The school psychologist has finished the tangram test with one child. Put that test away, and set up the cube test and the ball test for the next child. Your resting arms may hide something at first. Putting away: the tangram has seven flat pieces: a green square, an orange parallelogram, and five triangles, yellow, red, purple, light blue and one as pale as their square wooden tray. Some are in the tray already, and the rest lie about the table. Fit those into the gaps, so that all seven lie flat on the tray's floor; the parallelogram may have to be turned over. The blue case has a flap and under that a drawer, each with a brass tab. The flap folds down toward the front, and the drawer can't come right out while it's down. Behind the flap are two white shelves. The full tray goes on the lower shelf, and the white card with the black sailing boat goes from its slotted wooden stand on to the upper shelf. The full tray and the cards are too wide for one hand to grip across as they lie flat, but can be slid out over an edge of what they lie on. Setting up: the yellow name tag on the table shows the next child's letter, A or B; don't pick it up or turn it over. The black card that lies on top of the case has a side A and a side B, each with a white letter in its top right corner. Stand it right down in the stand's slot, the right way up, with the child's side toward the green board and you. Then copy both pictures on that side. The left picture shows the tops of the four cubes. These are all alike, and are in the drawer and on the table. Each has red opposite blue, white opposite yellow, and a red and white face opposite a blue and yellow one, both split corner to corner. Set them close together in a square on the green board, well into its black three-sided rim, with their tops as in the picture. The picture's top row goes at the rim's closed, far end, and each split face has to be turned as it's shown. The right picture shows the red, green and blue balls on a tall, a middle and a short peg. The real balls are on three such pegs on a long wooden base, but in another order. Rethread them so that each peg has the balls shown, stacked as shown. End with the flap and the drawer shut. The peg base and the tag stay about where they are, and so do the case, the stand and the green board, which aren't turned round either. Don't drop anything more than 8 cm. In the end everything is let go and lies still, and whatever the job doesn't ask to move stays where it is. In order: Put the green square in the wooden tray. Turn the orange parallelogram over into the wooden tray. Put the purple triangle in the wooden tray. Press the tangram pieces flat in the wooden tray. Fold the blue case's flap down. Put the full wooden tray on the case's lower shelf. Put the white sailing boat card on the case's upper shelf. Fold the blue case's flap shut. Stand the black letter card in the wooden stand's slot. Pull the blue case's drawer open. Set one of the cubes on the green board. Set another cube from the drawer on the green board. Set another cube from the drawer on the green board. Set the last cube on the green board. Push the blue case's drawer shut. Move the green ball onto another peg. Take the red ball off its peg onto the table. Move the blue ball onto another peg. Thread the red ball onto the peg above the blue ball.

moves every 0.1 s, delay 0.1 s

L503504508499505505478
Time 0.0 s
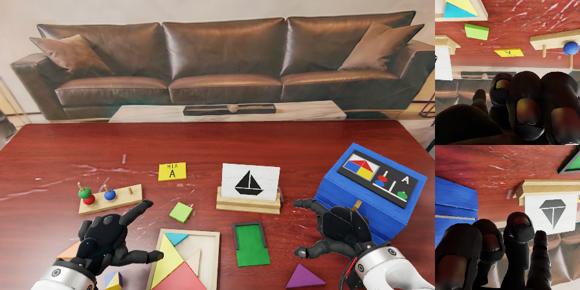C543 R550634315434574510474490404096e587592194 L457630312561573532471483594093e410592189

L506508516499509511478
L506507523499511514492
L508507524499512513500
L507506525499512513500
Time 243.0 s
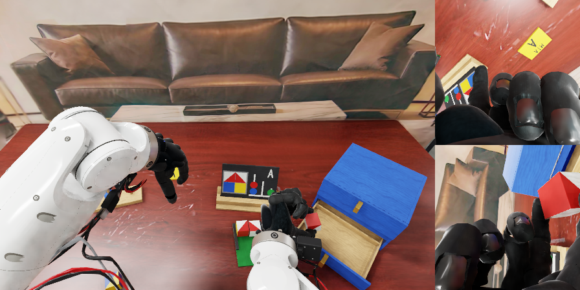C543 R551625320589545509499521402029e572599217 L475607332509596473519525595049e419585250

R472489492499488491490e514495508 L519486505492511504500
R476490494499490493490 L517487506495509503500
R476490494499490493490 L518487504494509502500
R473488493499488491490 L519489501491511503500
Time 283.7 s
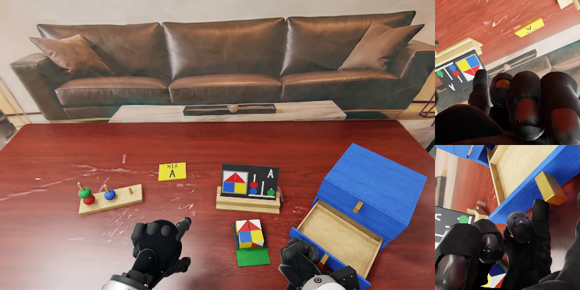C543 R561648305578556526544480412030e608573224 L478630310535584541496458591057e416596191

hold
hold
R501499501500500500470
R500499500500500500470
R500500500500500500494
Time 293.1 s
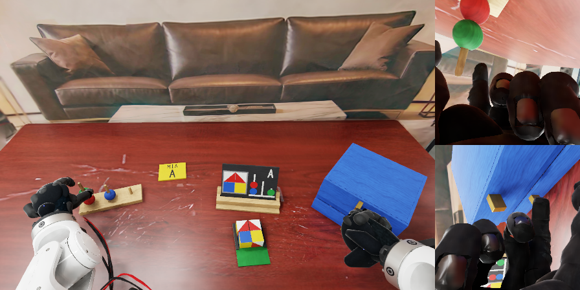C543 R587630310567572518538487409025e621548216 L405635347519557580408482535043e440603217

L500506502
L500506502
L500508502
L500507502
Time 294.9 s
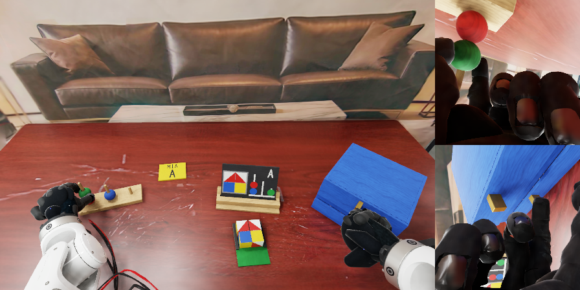C543 R587630310567572518538487409025e621548216 L405640349520557580408483535027e441602220

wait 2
L500489499
L500478499
L500466500
L500462500
L504464502
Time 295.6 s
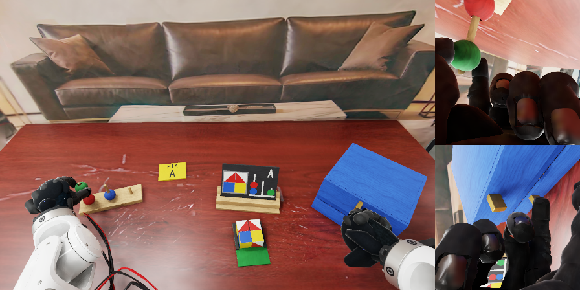C543 R587630310567572518538487409025e621548216 L406631349520557580408484535027e441602219

L508469503
L522482506
L532492509
L539498511
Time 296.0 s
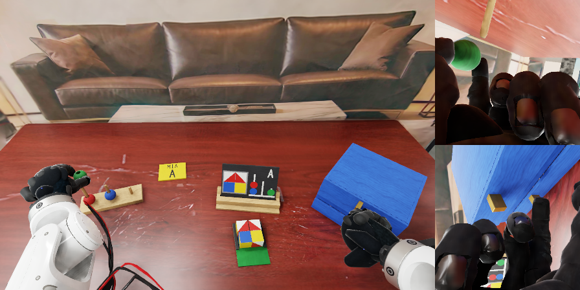C543 R587630310567572518538487409025e621548216 L410622350519557580408483534027e441602219

L539498511
L524498507
L524498507
L528499508
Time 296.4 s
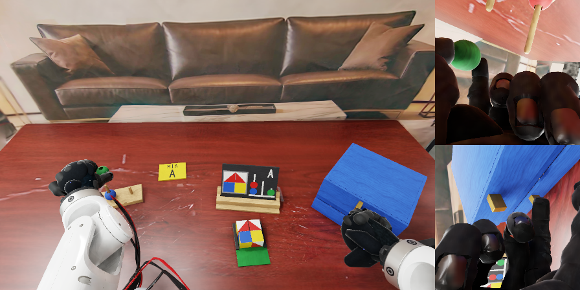C543 R587630310567572518538487409025e621548216 L423622354519557580408483535027e448602222

L532505509
L525511507
L514519504
L507521502
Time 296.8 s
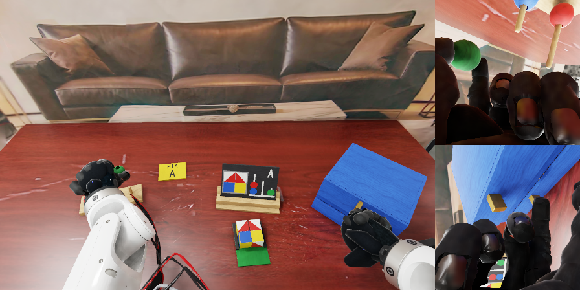C543 R587630310567572518538487409025e621548216 L432625356519557580408482535027e453601224

L502519501
L501514500
L500511501
L500509501
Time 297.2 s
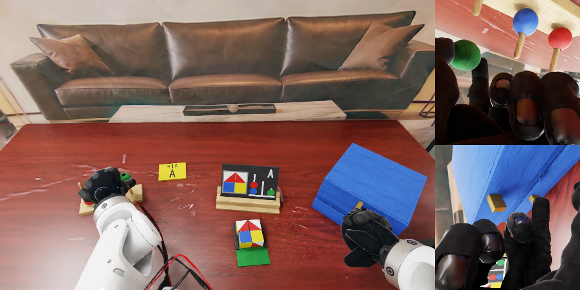C543 R587630310567572518538487409025e621548216 L433633356520557580408483535027e454600226

L500507501
L500506500
L500506500
L500506501
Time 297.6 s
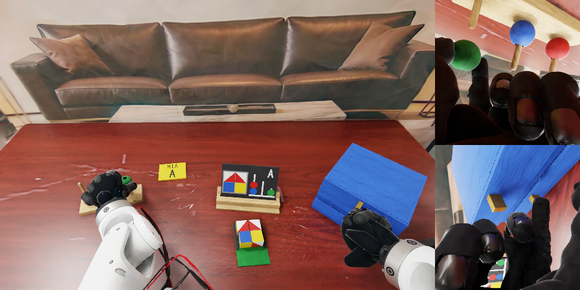C543 R587630310567572518538487409025e621548216 L433636356520557580408483535027e455600227

L500504501
hold
Le495501501
Le495501501
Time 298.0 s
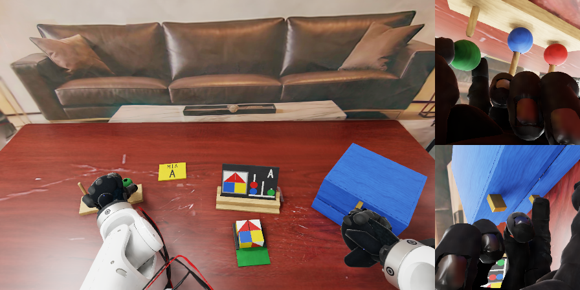C543 R587630310567572518538487409025e621548216 L433638356520557580408483535027e455600227

L499498501
hold
hold
hold
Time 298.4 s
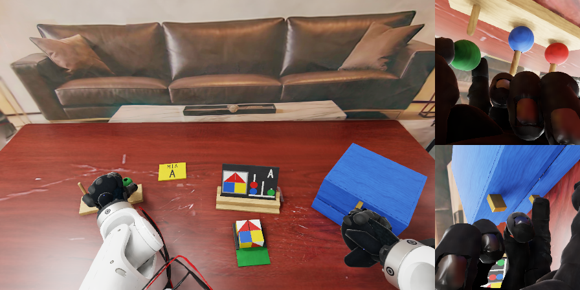C543 R587630310567572518538487409025e621548216 L433638357520557580408483535027e454600227

hold
hold
hold
L501503500
L501506500
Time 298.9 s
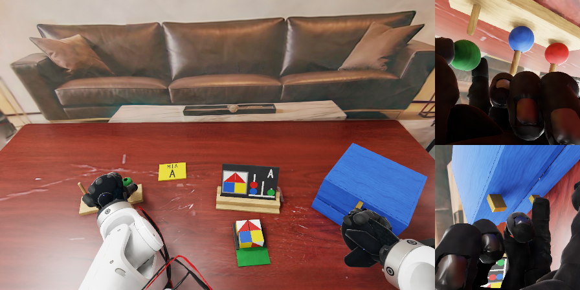C543 R587630310567572518538487409025e621548216 L433638357520557580408483535027e453600228

L501507501
L501507501
L501507500
L501507500
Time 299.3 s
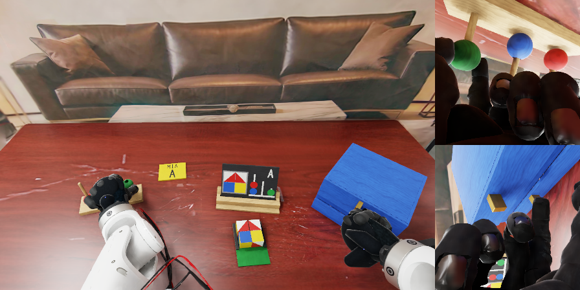C543 R587630310567572518538487409025e621548216 L433640357519557580408482535027e454600229

L501507500
L501507500
L501507500
L501507500
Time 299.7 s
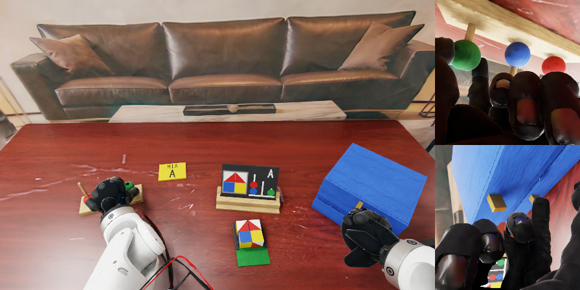C543 R587630310567572518538487409025e621548216 L433643357519557580408482535027e454599229

L501507500
L501506500
L501507500
L501507500
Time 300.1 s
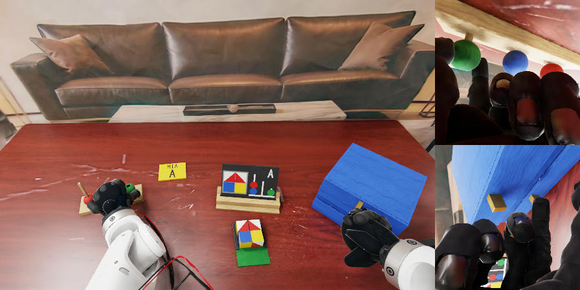C543 R587630310567572518538487409025e621548216 L433645357519557580408482535027e454599231

L501507500
L500504500
hold
hold
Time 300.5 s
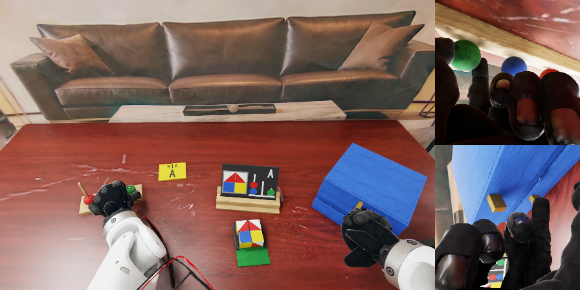C543 R587630310567572518538487409025e621548216 L433647357519556580408482535027e454599232

hold
L501501500500500499519
L501501500500499499519
L501501499500500500512
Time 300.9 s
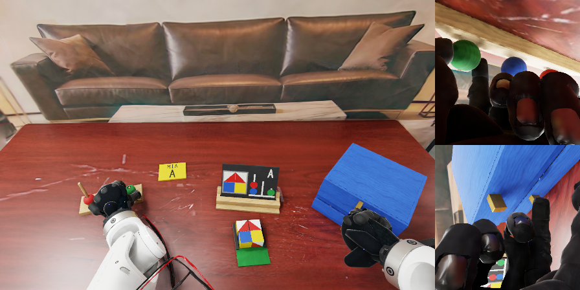C543 R587630310567572518538487409025e621548216 L433648357520556580408483534038e454599232

hold
hold
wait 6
L499483495
L499466490
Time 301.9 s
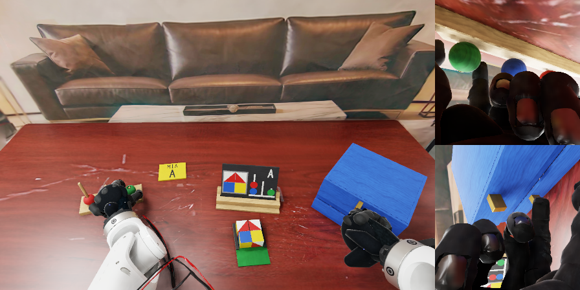C543 R587630310567572518538487409025e621548216 L434646356520557580408483535039e454599230

L497457480
L496458471500500499500
L489463467498500499500
L484465469497500499500
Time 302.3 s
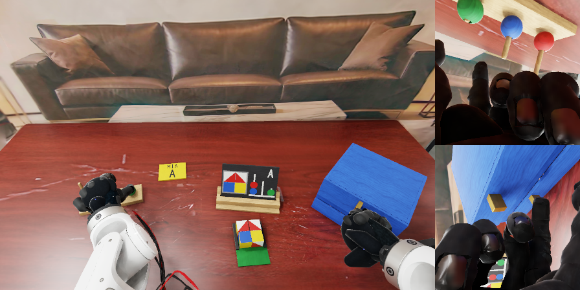C543 R587630310567572518538487409025e621548216 L432631349521557579408484535039e452602218

L474477476495501498500
L467488483494502498500
L465493487494502499500
L465498491494502498500e482500496
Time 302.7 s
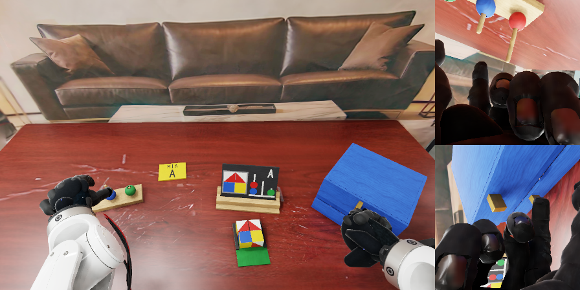C543 R587630310567572518538487409025e621548216 L421623339525564573408491539039e442603209

L463503494493502497500e482499500
L464504495493501498500
L472511505495501499500
L481519513497501499500
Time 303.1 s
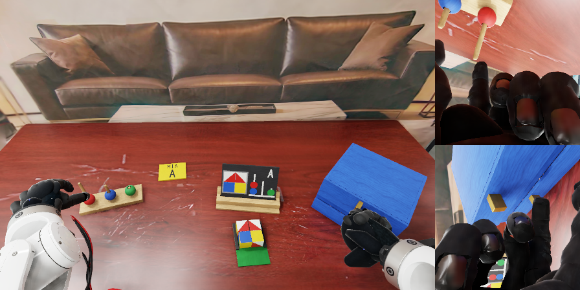C543 R587630310567572518538487409025e621548216 L410625337529569566409498542039e436603209

L486522514
L491518513
L495515512499499500500
L498513510
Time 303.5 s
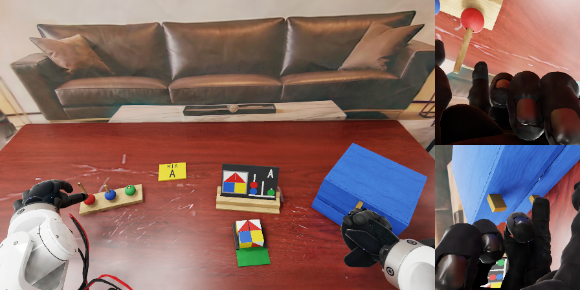C543 R587630310567572518538487409025e621548216 L405634343530570564410499543039e434602215

L500510509
L501509507
L500507506
L500507505
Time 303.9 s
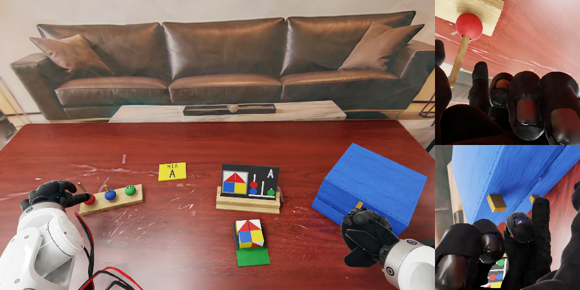C543 R587630310567572518538487409025e621548216 L405637345530571564410499543039e434602218

L500506505
L500506505
L500505505
L500503503
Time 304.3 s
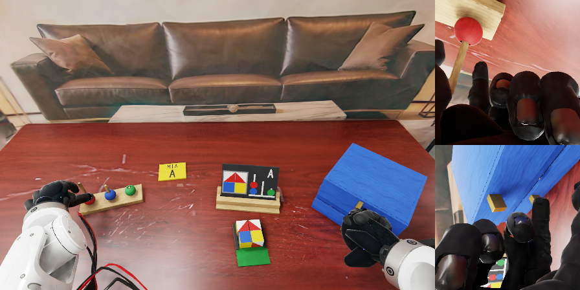C543 R587630310567572518538487409025e621548216 L405639347530571564410499543039e435602220

hold
hold
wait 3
L500507501
L501512502
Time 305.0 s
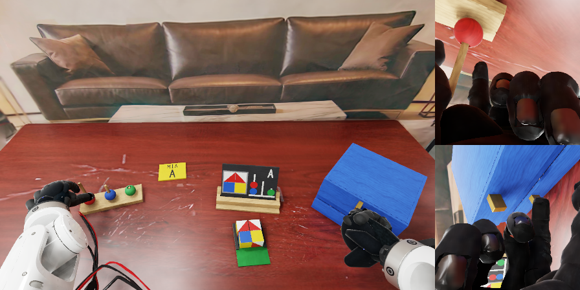C543 R587630310567572518538487409025e621548216 L405640348530570564410499543039e435602221

L502514501
L501508501
L501506501
L501506501499500499500
